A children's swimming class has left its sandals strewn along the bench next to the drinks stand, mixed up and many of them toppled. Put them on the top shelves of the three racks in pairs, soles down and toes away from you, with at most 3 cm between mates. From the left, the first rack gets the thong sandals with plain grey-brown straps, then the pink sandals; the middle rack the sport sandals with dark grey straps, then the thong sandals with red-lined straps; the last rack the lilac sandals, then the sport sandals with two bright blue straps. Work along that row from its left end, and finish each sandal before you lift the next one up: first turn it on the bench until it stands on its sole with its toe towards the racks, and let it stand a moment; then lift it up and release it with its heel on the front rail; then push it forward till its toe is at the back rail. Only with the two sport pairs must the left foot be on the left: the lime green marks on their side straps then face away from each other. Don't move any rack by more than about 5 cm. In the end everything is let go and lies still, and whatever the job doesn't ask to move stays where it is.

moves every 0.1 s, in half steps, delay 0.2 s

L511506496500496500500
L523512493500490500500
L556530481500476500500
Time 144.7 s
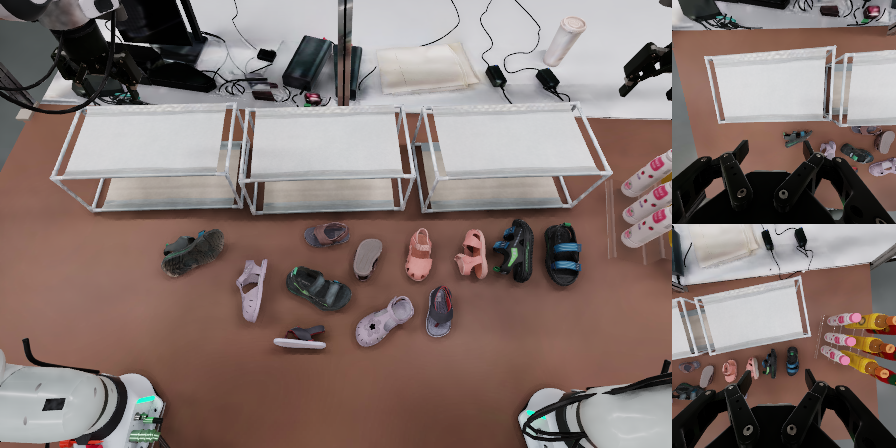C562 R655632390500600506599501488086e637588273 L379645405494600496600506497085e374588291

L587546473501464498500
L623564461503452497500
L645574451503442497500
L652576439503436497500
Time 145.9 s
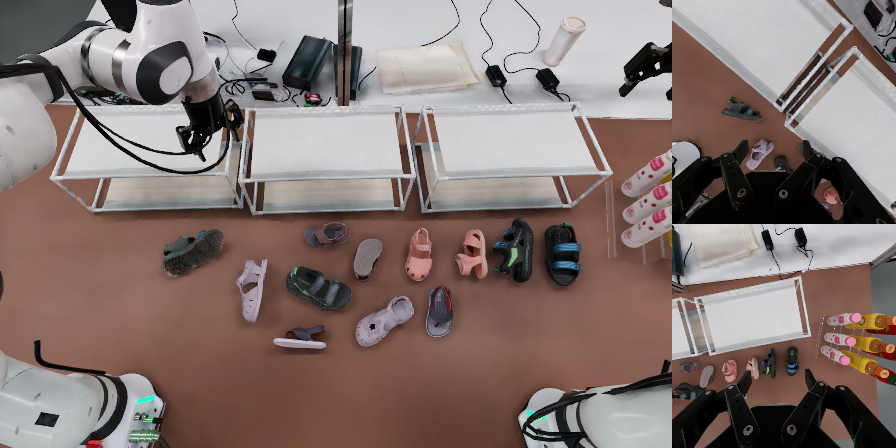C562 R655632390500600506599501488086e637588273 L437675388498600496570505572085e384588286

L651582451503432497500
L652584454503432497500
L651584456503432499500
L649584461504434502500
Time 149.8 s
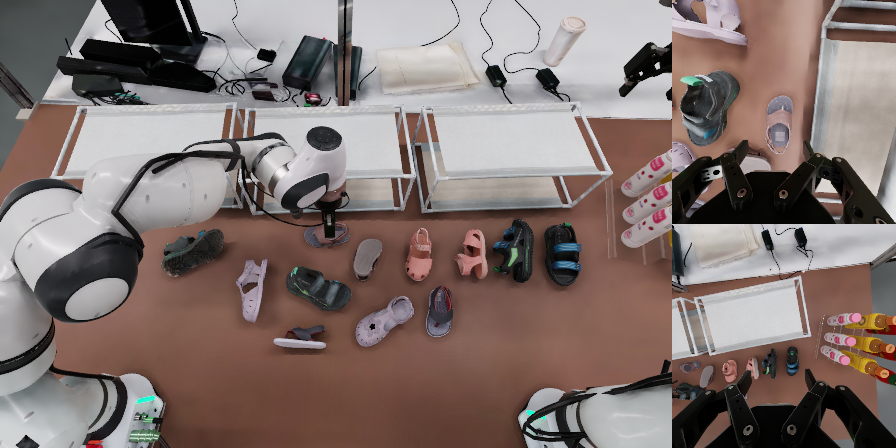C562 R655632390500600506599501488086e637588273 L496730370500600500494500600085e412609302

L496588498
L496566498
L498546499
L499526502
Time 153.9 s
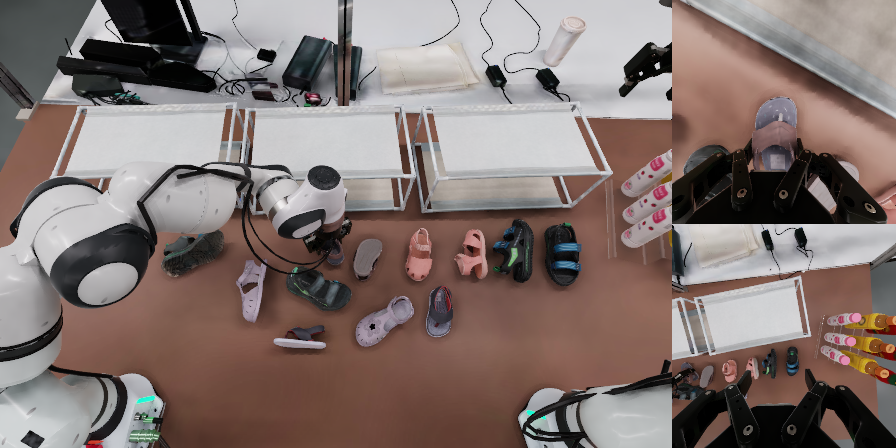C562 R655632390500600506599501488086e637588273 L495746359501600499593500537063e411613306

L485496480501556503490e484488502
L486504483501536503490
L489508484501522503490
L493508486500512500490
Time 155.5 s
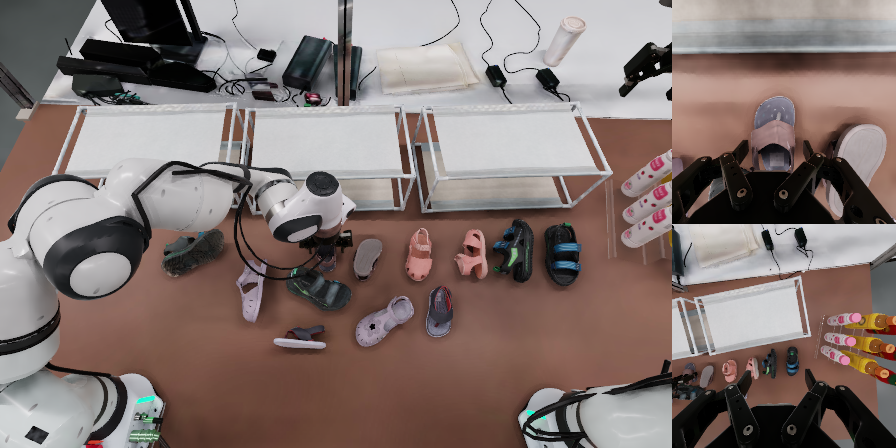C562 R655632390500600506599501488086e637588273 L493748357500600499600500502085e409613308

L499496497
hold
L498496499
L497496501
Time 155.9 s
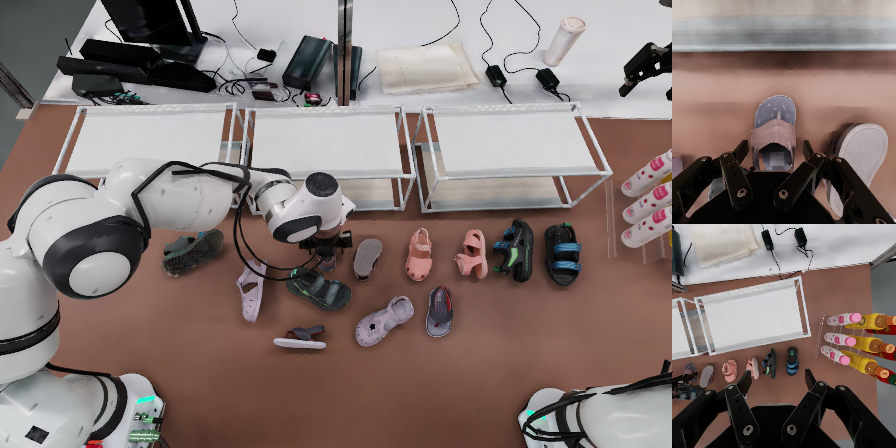C562 R655632390500600506599501488086e637588273 L493748356500600499600500502085e409613308

L497496501
hold
hold
hold
hold
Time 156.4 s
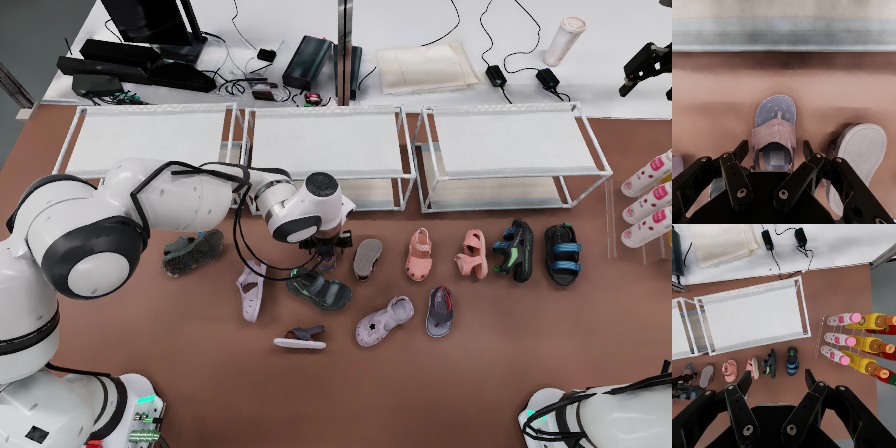C562 R655632390500600506599501488086e637588273 L493748356500600499600500502085e409613308

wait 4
L499502502
L499504502
L498506504
L498510505
L498510504
L500510504
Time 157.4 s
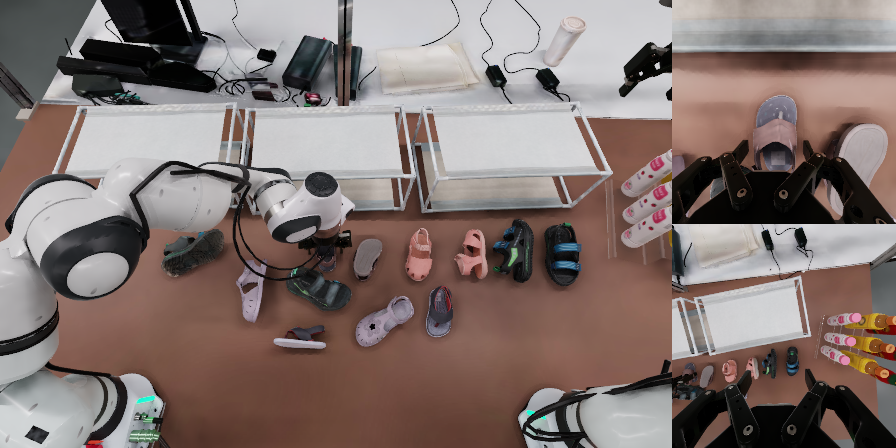C562 R655632390500600506599501488086e637588273 L492748357500600499600500503085e409613308

L502508501
L504508502
L504508500501500498460
L505508502501500498460
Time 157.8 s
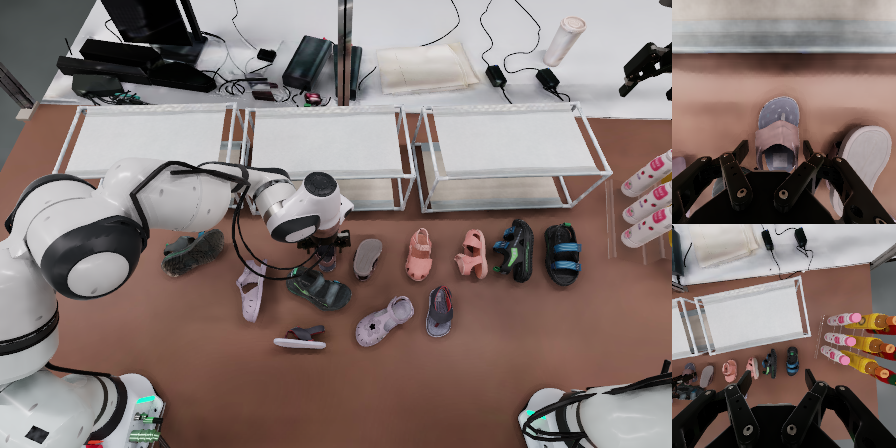C562 R655632390500600506599501488086e637588273 L492748357499600499600501503085e409613308

L505506502501500498460
L504506502500500500460
L504506500500500500460
L504508500500500500460
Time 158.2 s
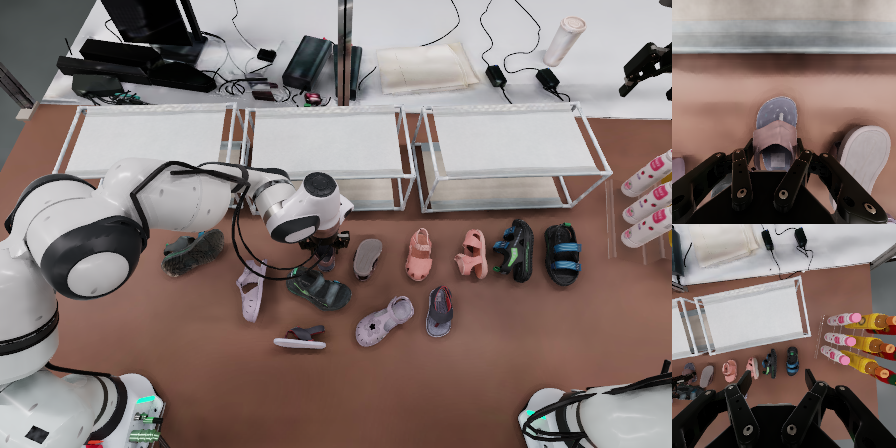C562 R655632390500600506599501488086e637588273 L492748357500600500600500503063e409613308

L504508500500500500460
L504508500
L504508500
L504508500
L504508500
L504500500
L504494500
L502470501
L500444500
L495396502
L487354501
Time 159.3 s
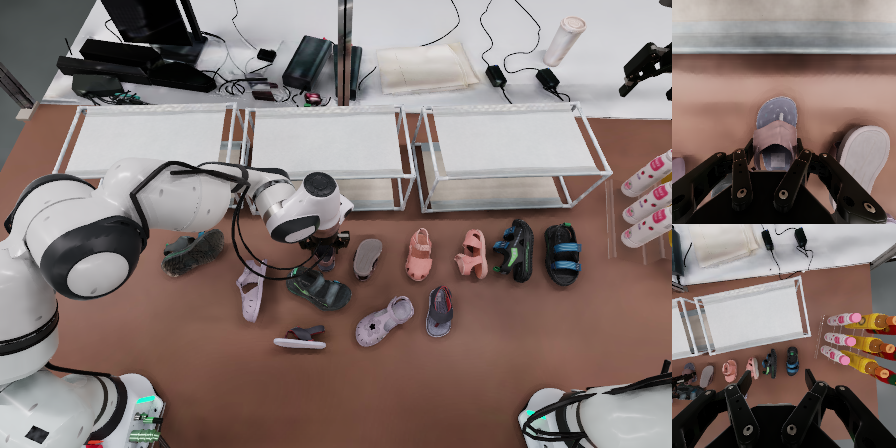C562 R655632390500600506599501488086e637588273 L492747357500600500600500503063e408611307

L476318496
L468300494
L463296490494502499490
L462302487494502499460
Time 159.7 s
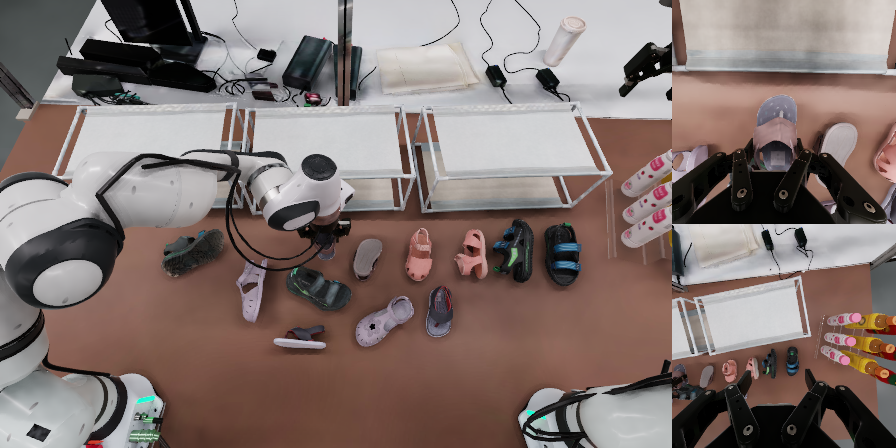C562 R655632390500600506599501488086e637588273 L492726360500600502600500504053e403603301

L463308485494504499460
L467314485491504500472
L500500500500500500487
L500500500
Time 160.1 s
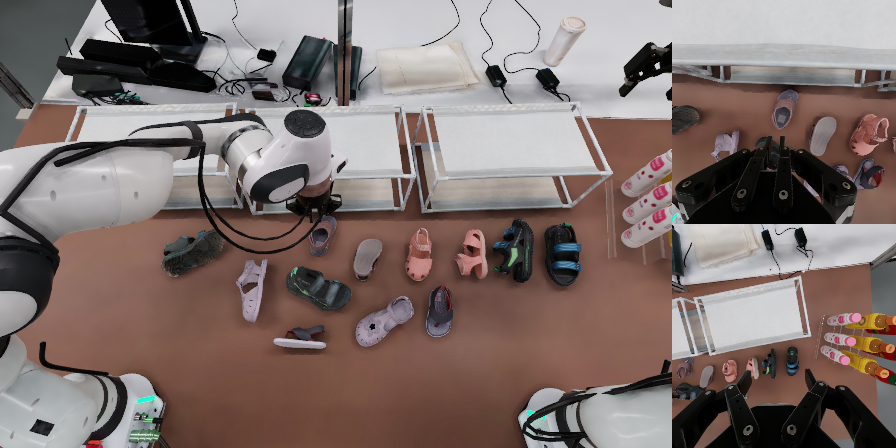C562 R655632390500600506599501488086e637588273 L486697361499600503600501505003e396593291

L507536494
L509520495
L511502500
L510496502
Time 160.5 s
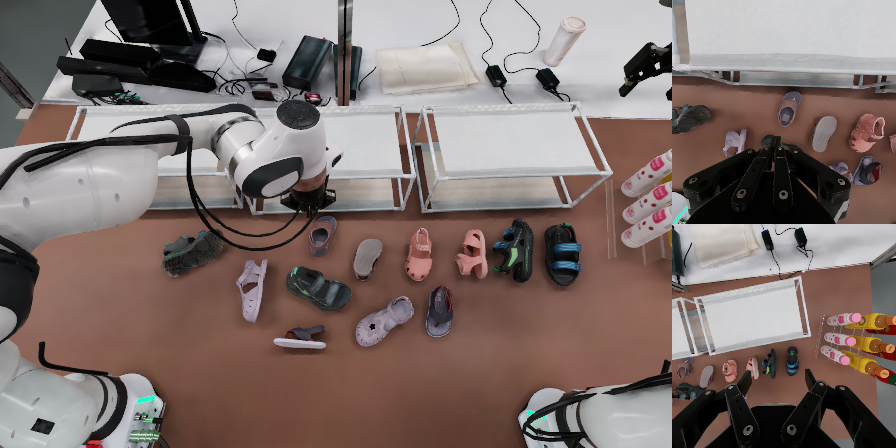C562 R655632390500600506599501488086e637588273 L484697361498600504600502505000e395591289

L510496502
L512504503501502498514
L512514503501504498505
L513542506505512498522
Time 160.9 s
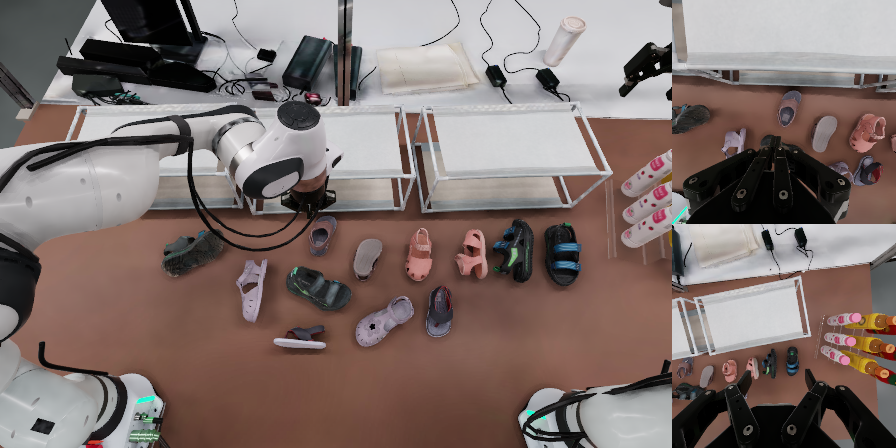C562 R655632390500600506599501488086e637588273 L484697361498600504600501505000e395592289

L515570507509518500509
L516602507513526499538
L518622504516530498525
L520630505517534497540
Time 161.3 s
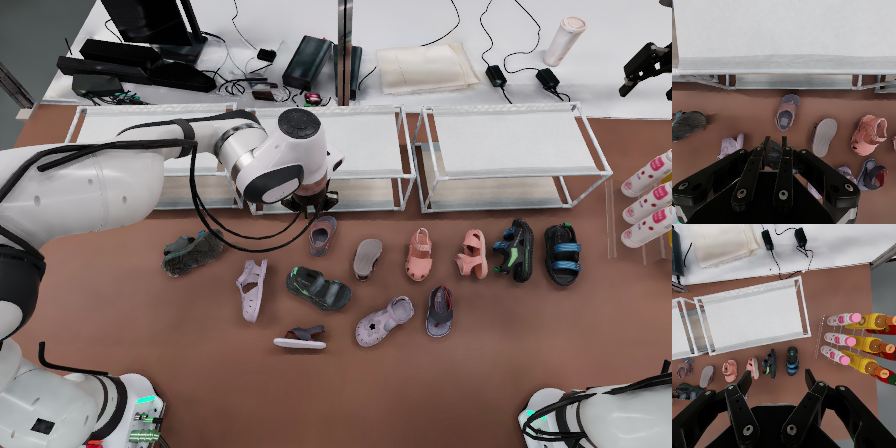C562 R655632390500600506599501488086e637588273 L485704363499600510600501499022e396593291

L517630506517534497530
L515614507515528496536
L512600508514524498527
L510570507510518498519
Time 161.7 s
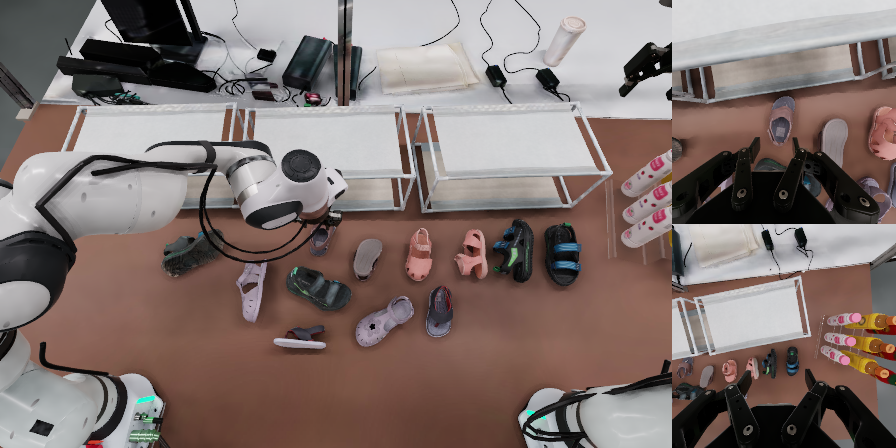C562 R655632390500600506599501488086e637588273 L488723364504598519598499482065e399597296

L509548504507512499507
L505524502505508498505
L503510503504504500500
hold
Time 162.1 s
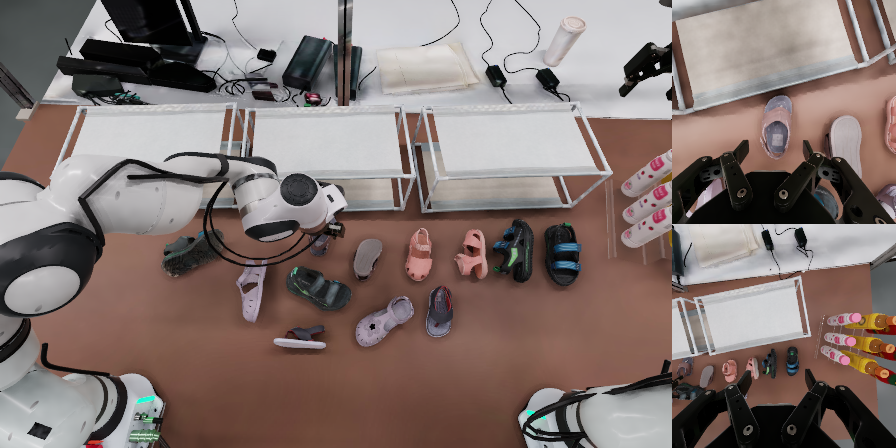C562 R655632390500600506599501488086e637588273 L489733365507597522597498475084e401601300

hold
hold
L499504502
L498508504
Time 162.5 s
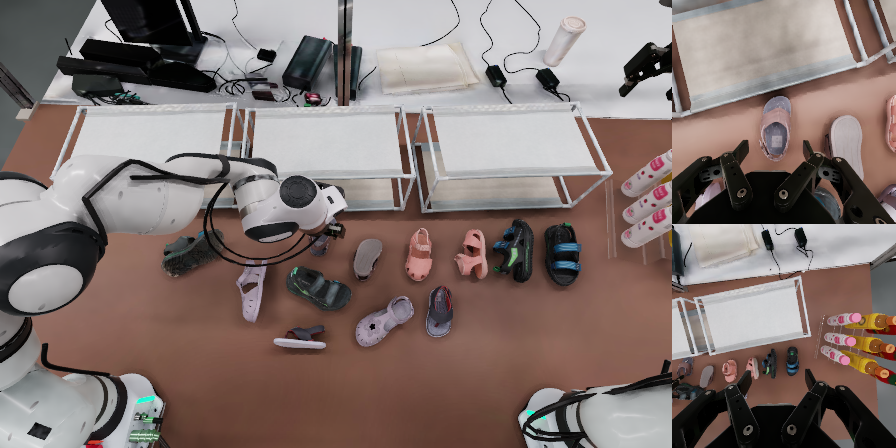C562 R655632390500600506599501488086e637588273 L489733365508597522596498474084e402601301

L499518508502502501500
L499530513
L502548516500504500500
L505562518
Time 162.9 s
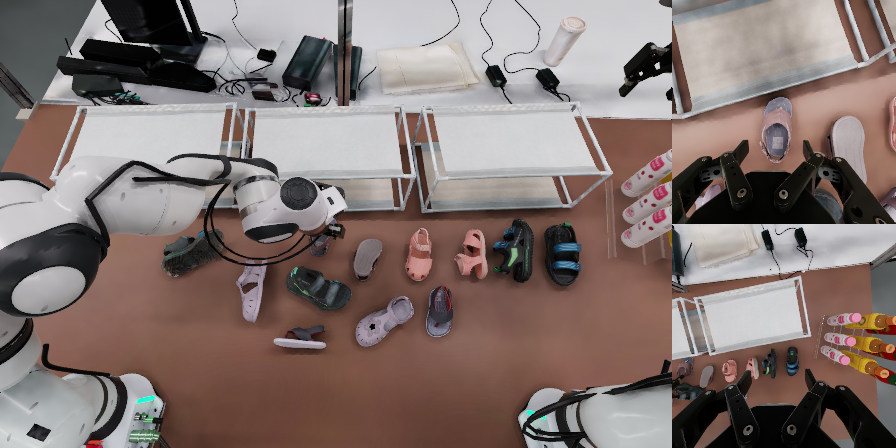C562 R655632390500600506599501488086e637588273 L489734366507597524596500473084e402602301

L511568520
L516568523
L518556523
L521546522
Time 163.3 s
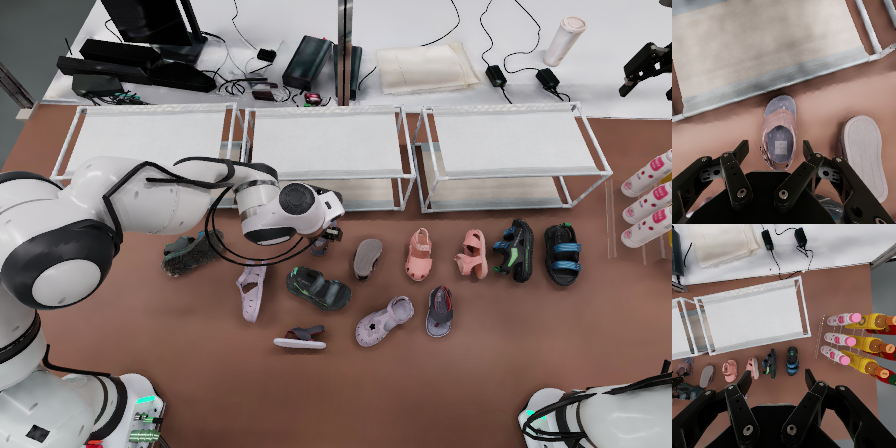C562 R655632390500600506599501488086e637588273 L487742367507597524596500472084e404606304

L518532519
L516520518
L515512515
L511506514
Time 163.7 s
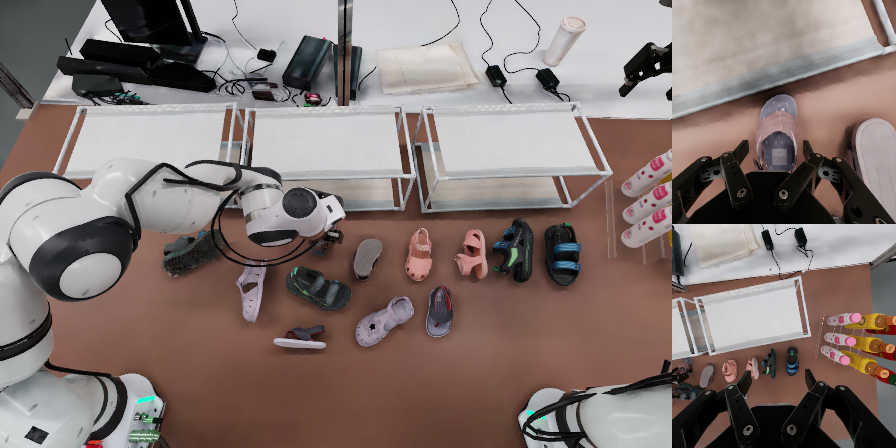C562 R655632390500600506599501488086e637588273 L488748368507597523596499471084e406609307

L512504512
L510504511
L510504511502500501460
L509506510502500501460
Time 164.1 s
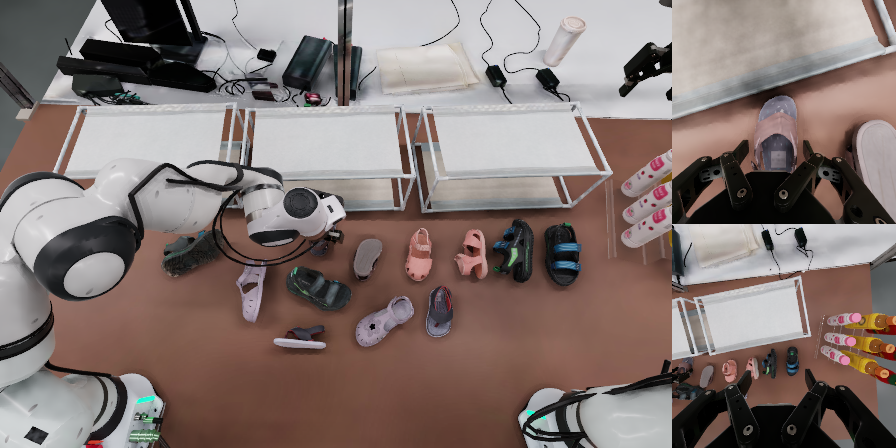C562 R655632390500600506599501488086e637588273 L489748369508597523596499471084e407610307

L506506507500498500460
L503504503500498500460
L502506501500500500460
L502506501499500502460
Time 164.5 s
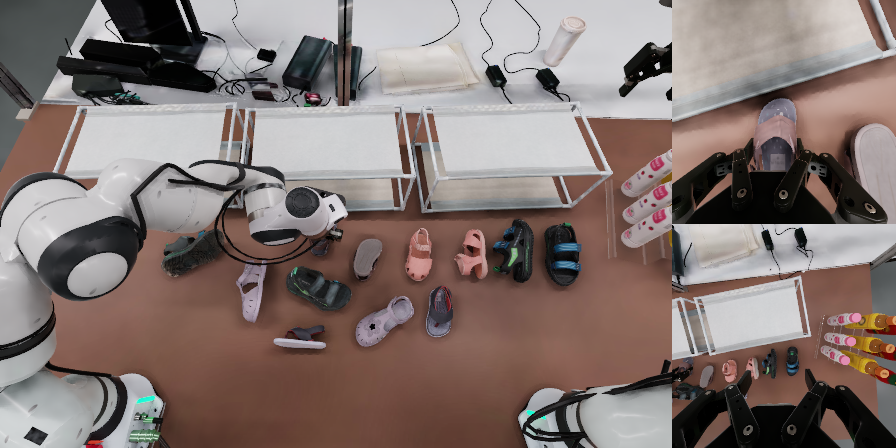C562 R655632390500600506599501488086e637588273 L490748370508597524596499472063e407611307

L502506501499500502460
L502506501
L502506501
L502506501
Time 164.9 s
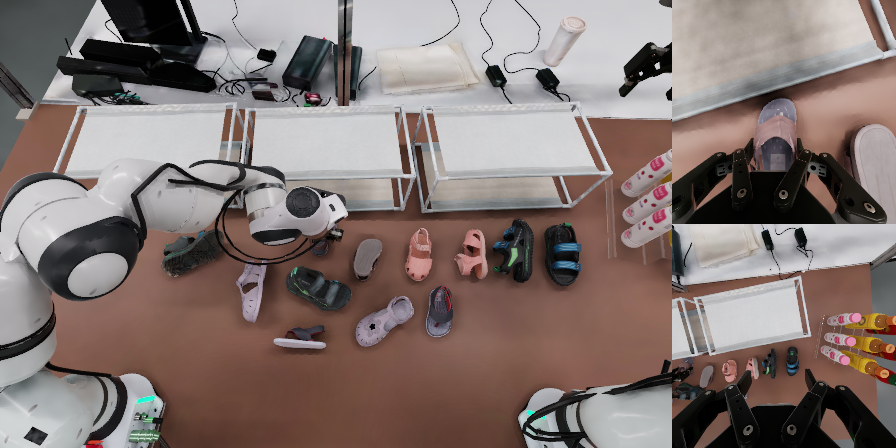C562 R655632390500600506599501488086e637588273 L490748370507597524596500472063e407611307

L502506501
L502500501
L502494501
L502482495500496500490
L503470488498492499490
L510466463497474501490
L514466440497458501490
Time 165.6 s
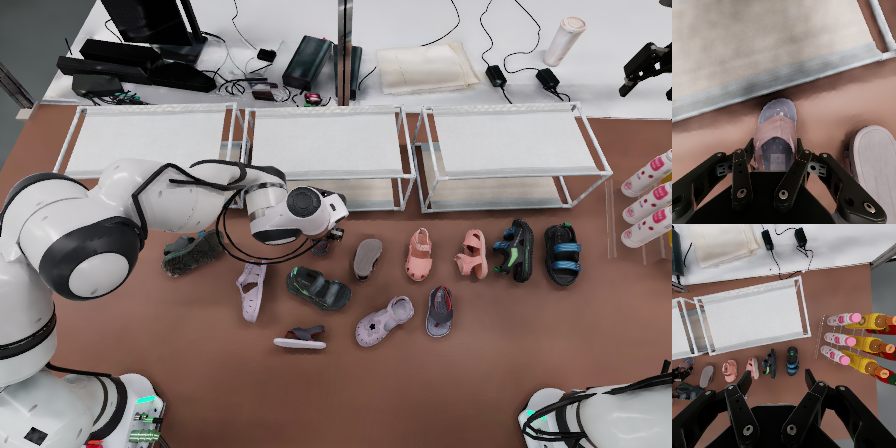C562 R655632390500600506599501488086e637588273 L491748370508597525596499473063e408611307

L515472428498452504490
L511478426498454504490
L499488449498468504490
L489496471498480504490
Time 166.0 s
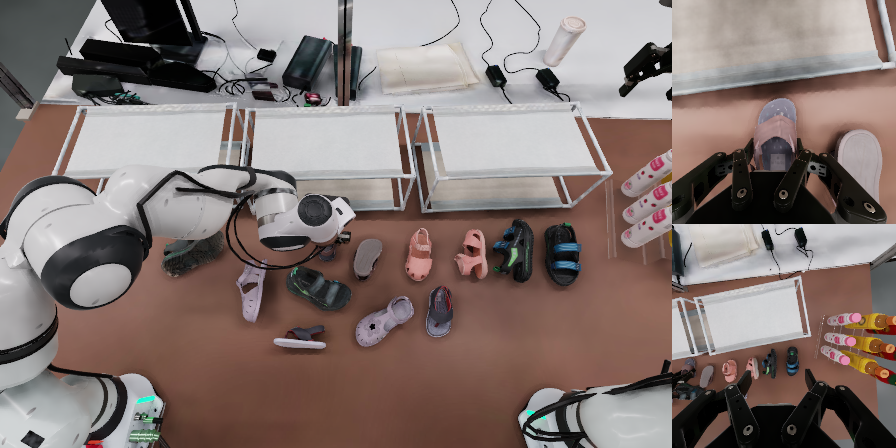C562 R655632390500600506599501488086e637588273 L495747362503597525600498493063e411611304

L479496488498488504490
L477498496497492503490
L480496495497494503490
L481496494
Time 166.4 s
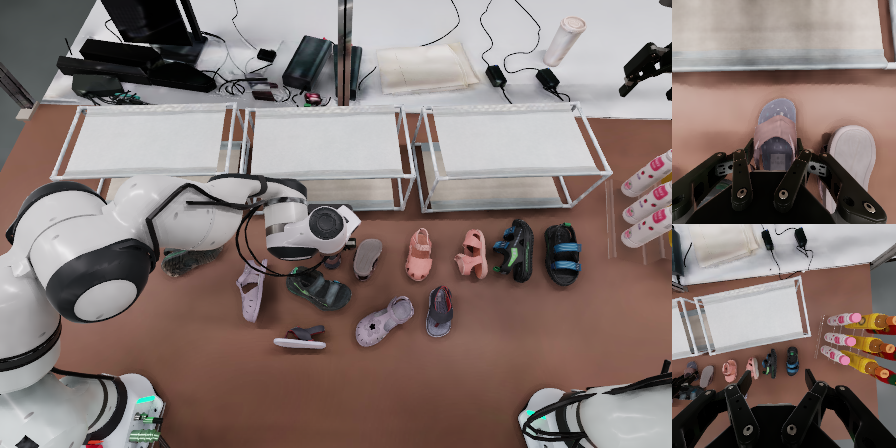C562 R655632390500600506599501488086e637588273 L496748359501597526600499500063e414610301

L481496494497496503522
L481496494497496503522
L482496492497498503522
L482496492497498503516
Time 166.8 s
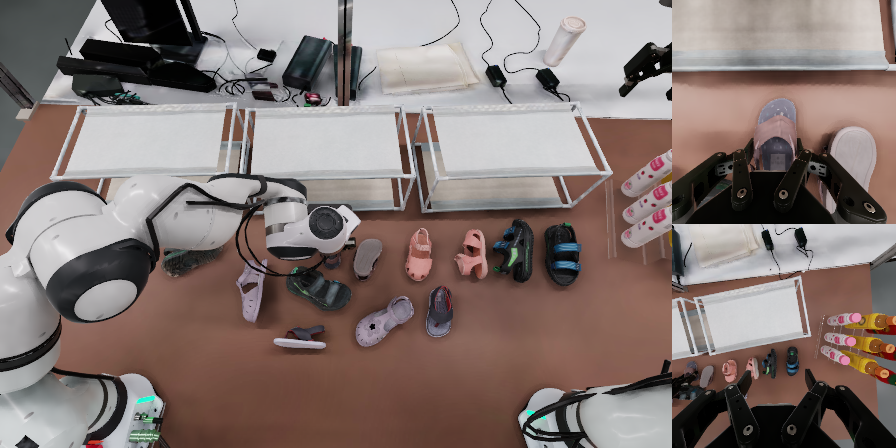C562 R655632390500600506599501488086e637588273 L496748359501597526600499501068e414610301

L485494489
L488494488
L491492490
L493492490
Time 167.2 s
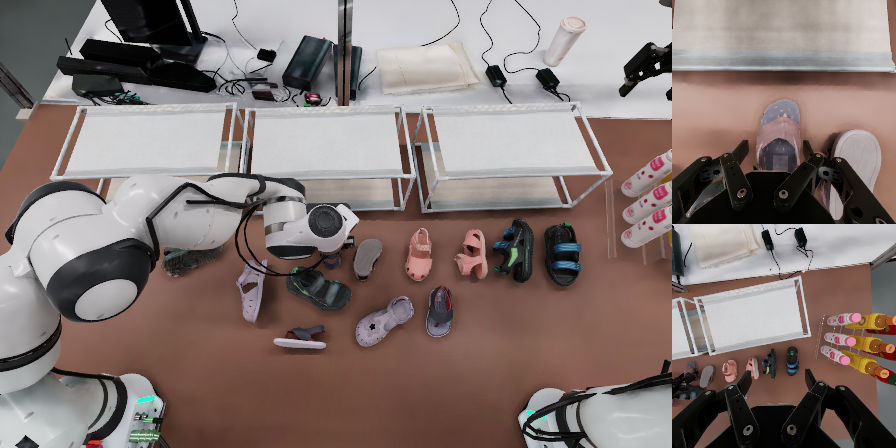C562 R655632390500600506599501488086e637588273 L495748360500597525600500503085e414610301

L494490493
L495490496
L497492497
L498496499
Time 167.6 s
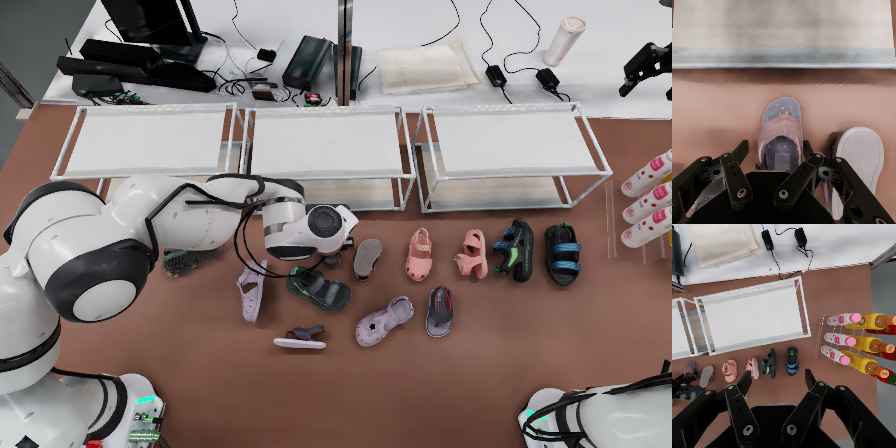C562 R655632390500600506599501488086e637588273 L494748359499597525600500502085e414610301

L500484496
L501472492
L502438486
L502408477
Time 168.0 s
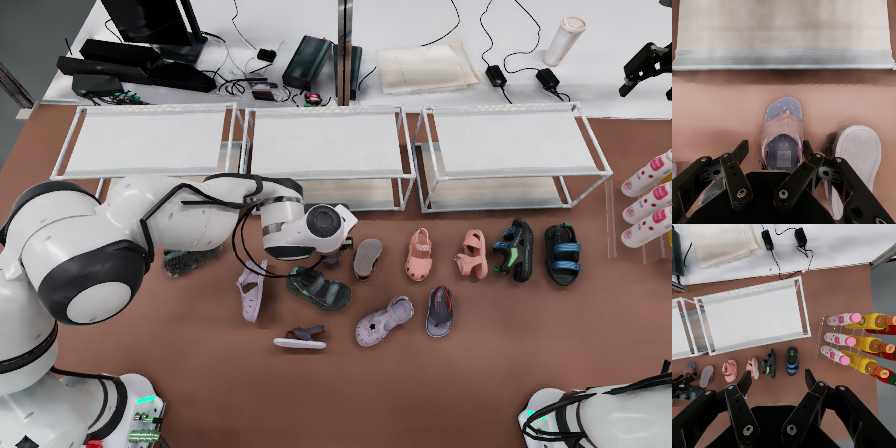C562 R655632390500600506599501488086e637588273 L494746358499597525600500502085e412607299

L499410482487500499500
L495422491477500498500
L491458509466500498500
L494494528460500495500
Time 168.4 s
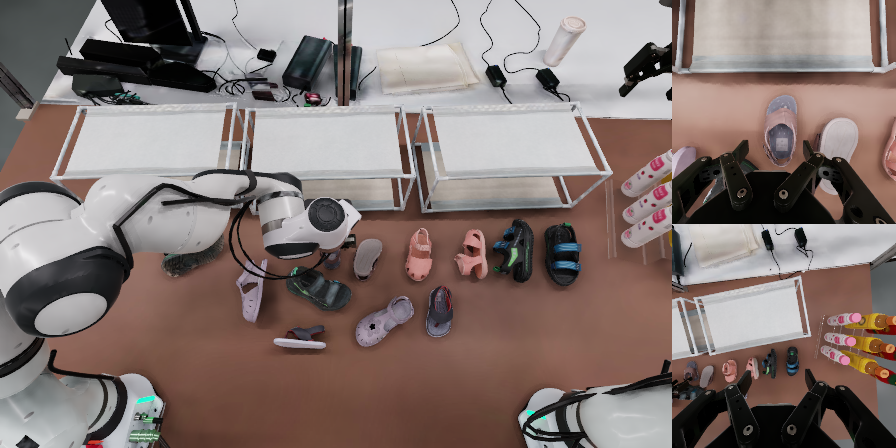C562 R655632390500600506599501488086e637588273 L495733354499598520600501502085e409603296

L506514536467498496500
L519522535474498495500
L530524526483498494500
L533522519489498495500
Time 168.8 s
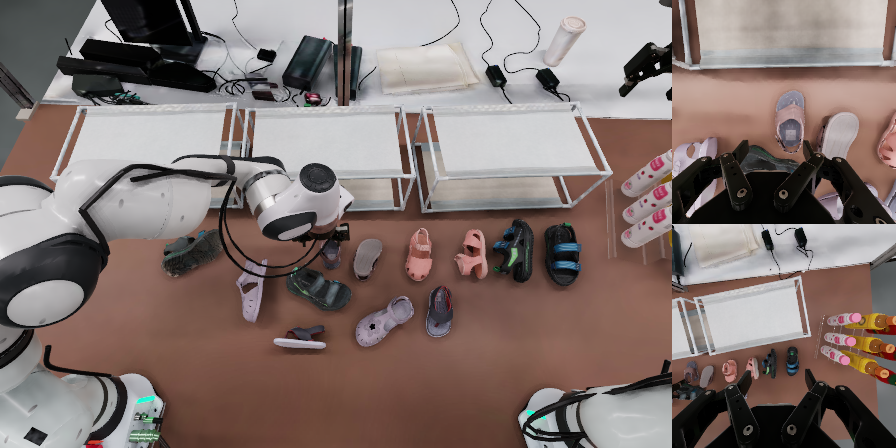C562 R655632390500600506599501488086e637588273 L490730356498600504600502501085e405602298

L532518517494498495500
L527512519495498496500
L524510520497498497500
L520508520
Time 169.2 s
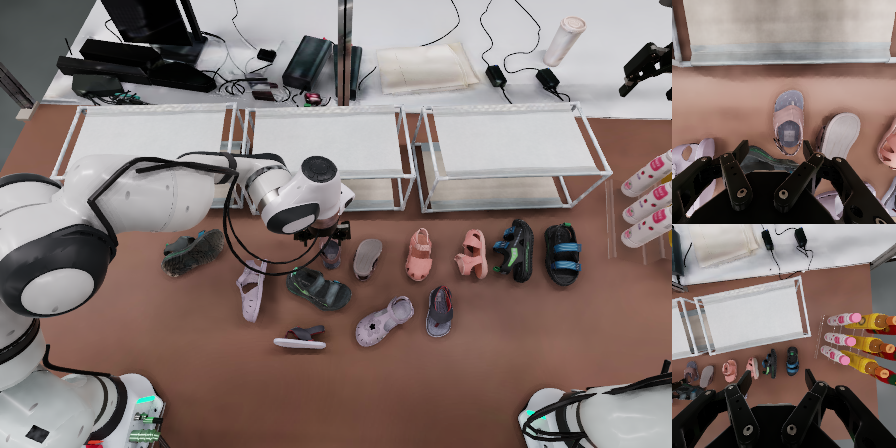C562 R655632390500600506599501488086e637588273 L492732355498600500600502501085e405604302

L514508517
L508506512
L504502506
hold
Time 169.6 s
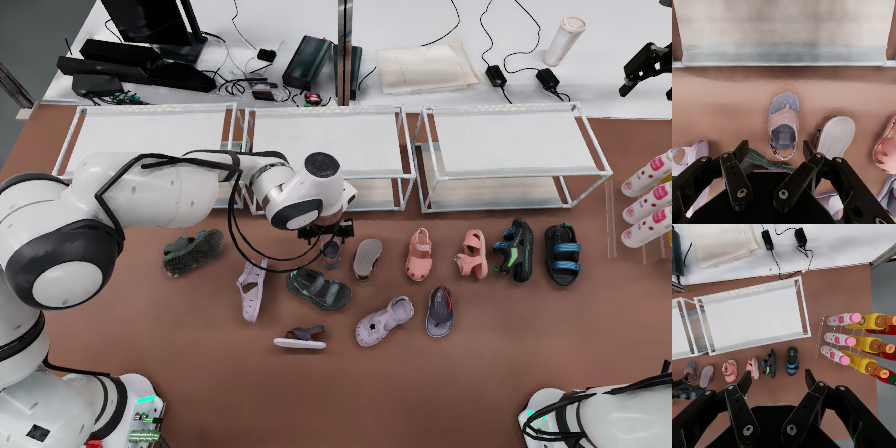C562 R655632390500600506599501488086e637588273 L494733358500600498600500502085e406606304

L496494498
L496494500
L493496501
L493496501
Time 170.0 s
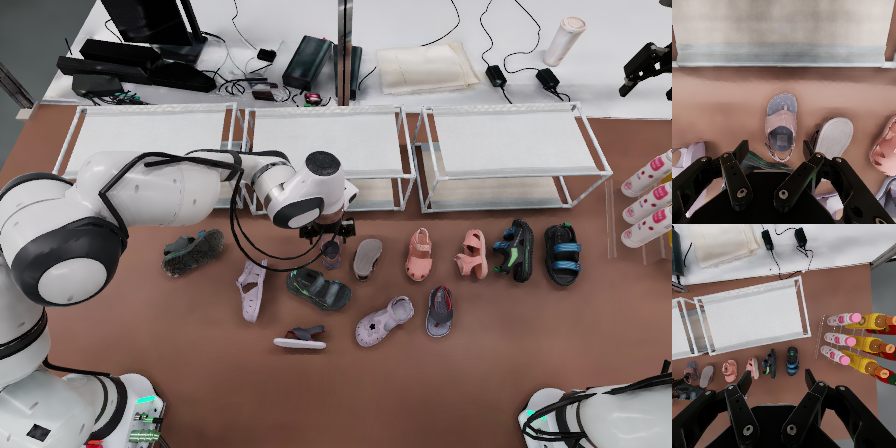C562 R655632390500600506599501488086e637588273 L495733358501600498600500502085e406607305

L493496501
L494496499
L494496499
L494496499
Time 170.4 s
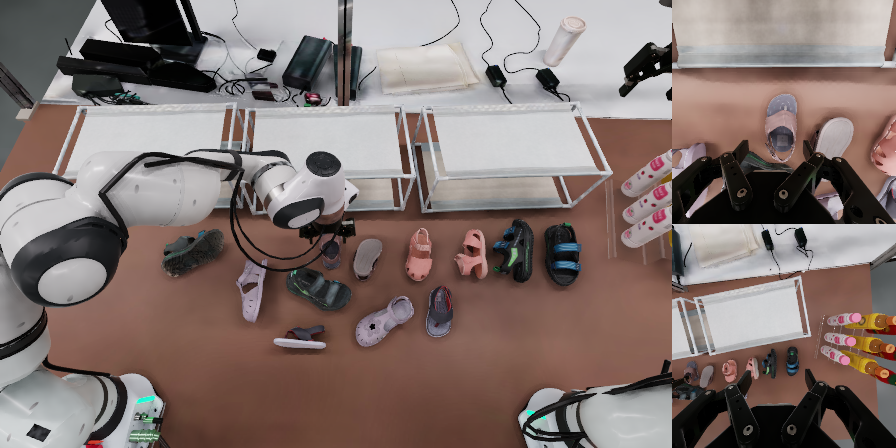C562 R655632390500600506599501488086e637588273 L495733358500600498600500501085e406607305

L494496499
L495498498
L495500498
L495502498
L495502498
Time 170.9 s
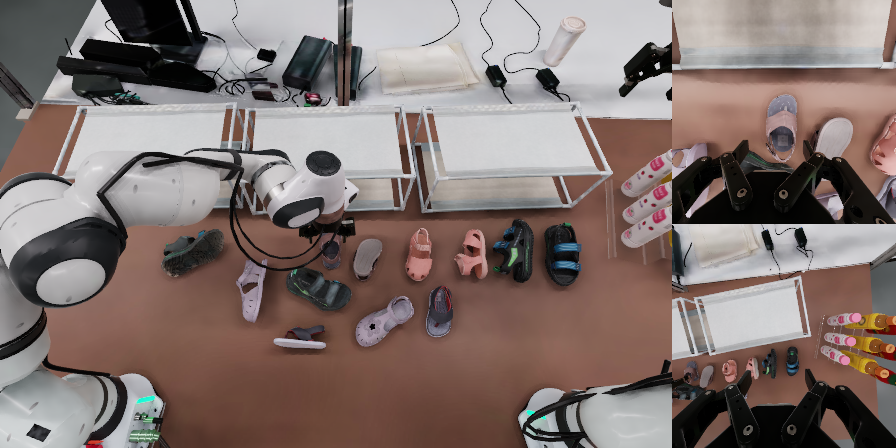C562 R655632390500600506599501488086e637588273 L495733358500600499600500501085e406607304

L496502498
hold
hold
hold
